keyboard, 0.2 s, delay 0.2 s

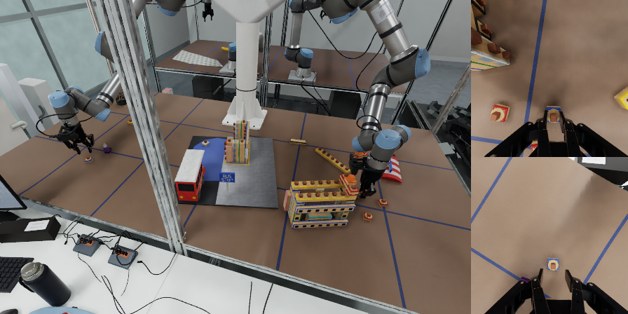R -799 778 1019, 0 100 0, -98 0 -22, 53. L 579 822 759, 0 100 0, 19 0 98, 30. Camera 842, 0 62 78, 100 0 0

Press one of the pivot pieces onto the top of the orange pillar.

L> a18 r32 w7 x30
